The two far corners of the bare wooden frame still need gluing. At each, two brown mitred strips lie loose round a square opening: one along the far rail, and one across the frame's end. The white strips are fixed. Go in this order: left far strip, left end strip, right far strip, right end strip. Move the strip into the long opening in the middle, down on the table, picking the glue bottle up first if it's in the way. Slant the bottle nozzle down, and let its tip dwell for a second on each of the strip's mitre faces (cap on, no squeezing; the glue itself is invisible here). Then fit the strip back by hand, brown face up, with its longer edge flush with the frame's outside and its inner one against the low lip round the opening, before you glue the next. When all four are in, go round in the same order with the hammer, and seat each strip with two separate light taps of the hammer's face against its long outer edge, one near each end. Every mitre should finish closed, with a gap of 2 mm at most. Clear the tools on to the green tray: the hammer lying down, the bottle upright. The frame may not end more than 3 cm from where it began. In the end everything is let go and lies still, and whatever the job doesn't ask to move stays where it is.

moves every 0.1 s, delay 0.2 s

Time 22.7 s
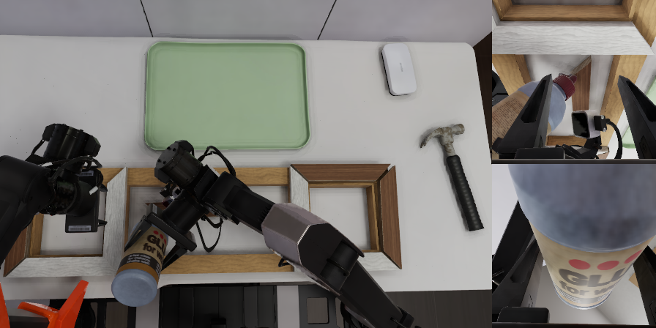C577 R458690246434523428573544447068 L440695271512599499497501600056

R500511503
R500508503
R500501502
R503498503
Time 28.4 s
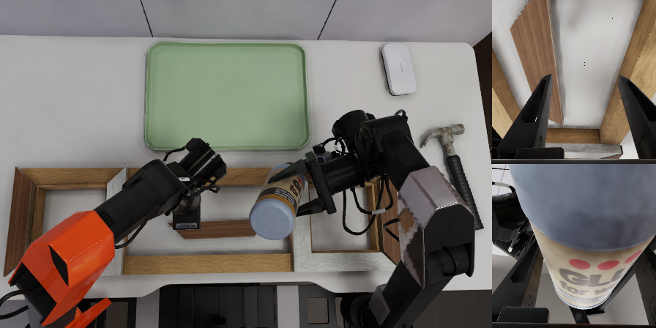C577 R519678273409524467541546421068 L482711273514599500494501600056

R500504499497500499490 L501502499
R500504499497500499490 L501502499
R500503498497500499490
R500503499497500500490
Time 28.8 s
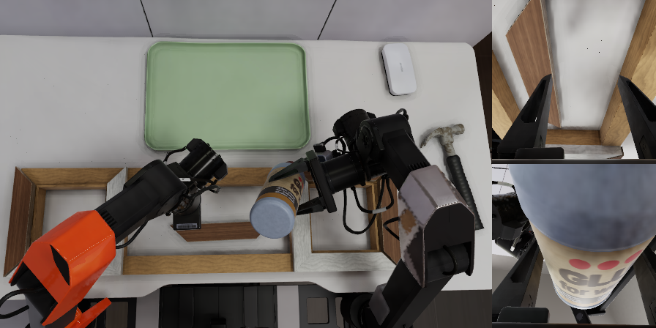C577 R520678274409524467540546421068 L483711273513599499494501600056

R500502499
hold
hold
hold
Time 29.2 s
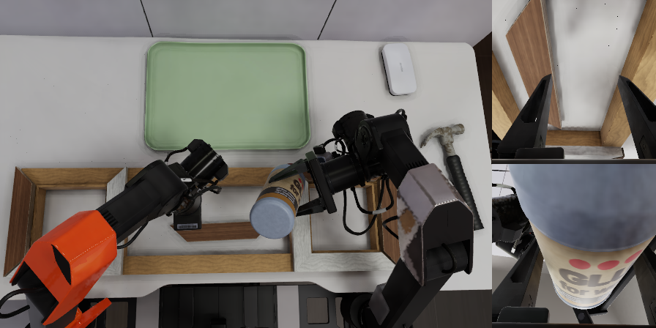C577 R520679273409524467541544420068 L483712273513599499495501600056

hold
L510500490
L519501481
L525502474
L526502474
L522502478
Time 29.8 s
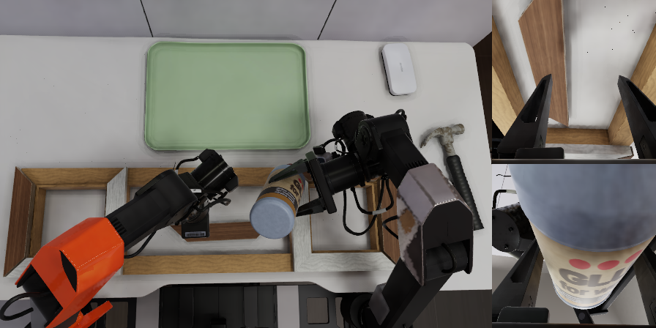C577 R520679273409524467541543420068 L487712268513599499493502600056

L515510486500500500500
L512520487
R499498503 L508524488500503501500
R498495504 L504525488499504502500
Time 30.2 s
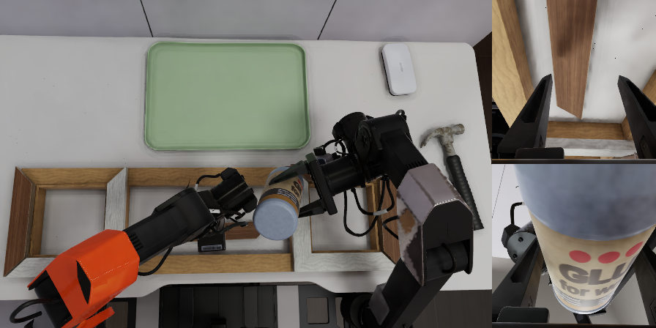C577 R520680272410526466542543420068 L494713264514599501490500600056

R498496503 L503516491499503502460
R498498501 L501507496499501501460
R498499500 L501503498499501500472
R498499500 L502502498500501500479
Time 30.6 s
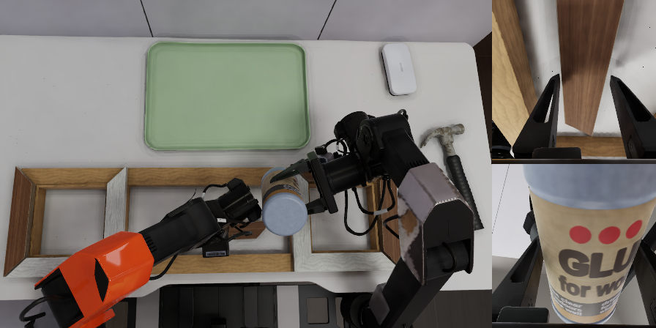C577 R520679274409524467540543419068 L495720261513599500493501600040

L501502499500501500479
L502502498500501500479
L502487499
L501471499
L496458503
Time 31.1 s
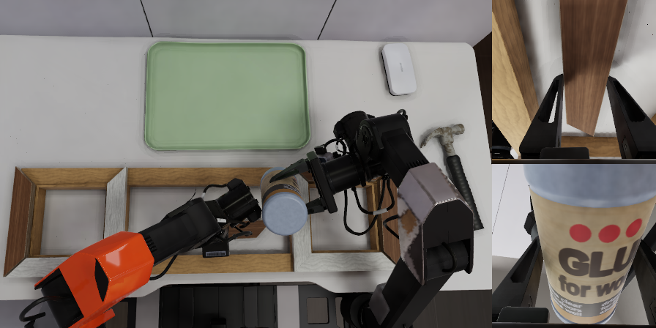C577 R520679274409524467540543419068 L495720260512599500493501600036

L492452508
L479466513501500498490
L468483518
L462493518
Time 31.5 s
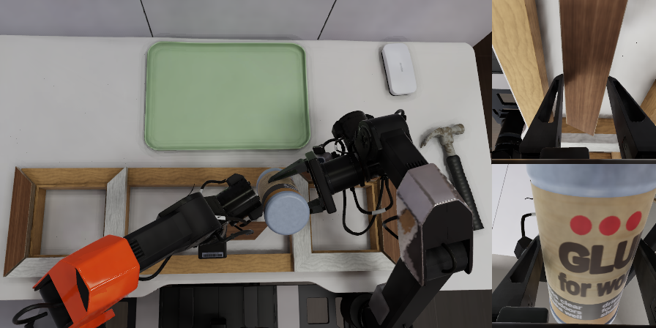C577 R519679273409523467540544419068 L493708261511599499496502600036

L472494512
L473492512
L468493515
L461494517501498500490
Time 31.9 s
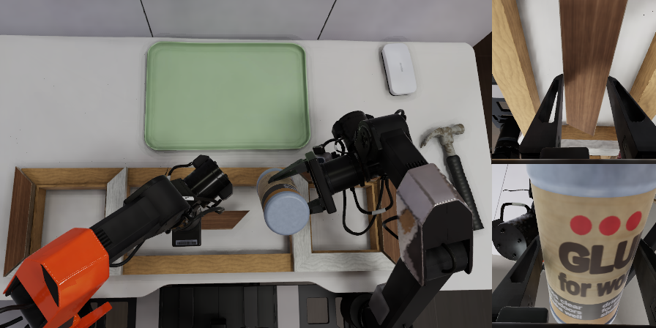C577 R520679273409523467540544420068 L482706266510599498496502600036

L473493512
L474493512
L468495514
L461495516
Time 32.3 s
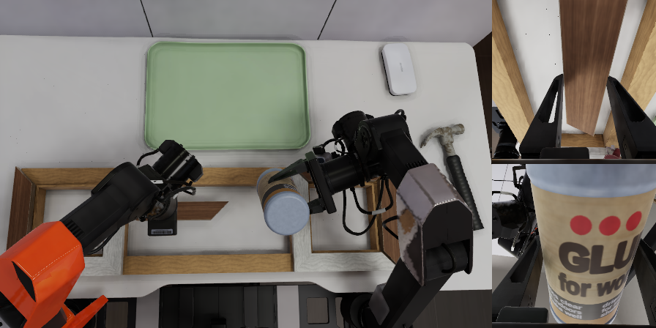C577 R520679273409524467540543420068 L471706270510599498497502600036

L473494511
L474494511
L468495513500500499490
L461496516
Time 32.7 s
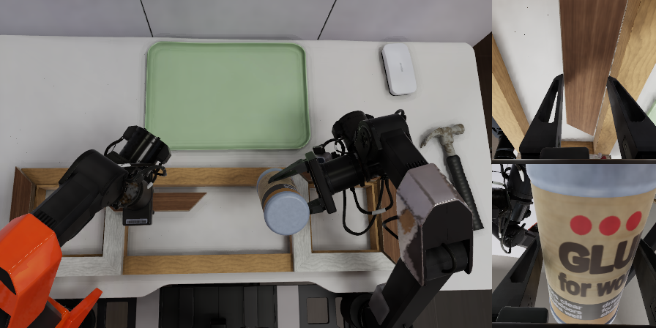C577 R520679273409524467540543420068 L460706275510599498497502600036

L473496510500497499490
L473495510501497499490
L468495512
L461496515
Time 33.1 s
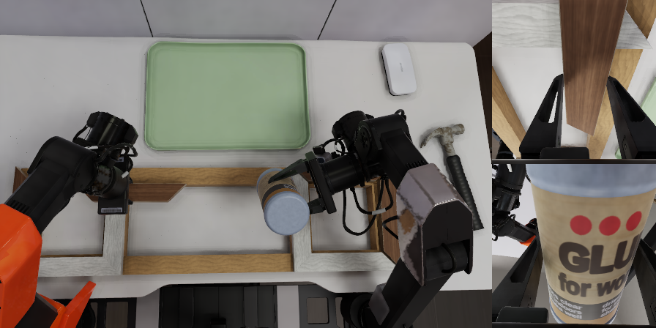C577 R520679273409524467540543420068 L449706280511599498498502600036

L473496510
L474496510
L469497512500499499490
L462497516
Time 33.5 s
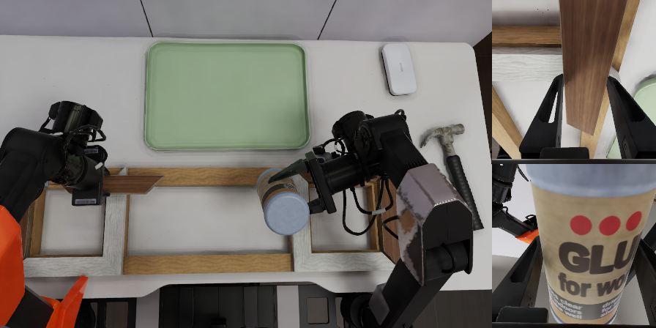C577 R520679273409524467540543420068 L437705284511599499498502600036

L473498511501498499490
L477500509
L477501508
L476502509
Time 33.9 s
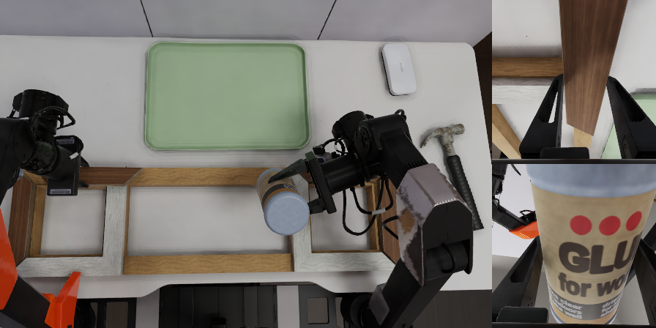C577 R520679273409524467540543420068 L427705288512599499498502600036

L481502507
L485500505
L490502503
L494504501
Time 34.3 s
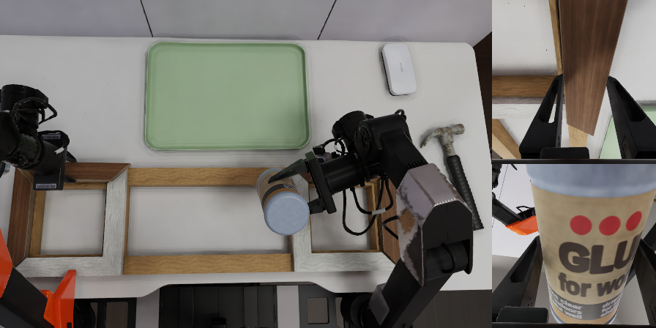C577 R520679273409524467540543420068 L420707291512599499498501600036

L497506500
L497506499
L496505499
L496504499
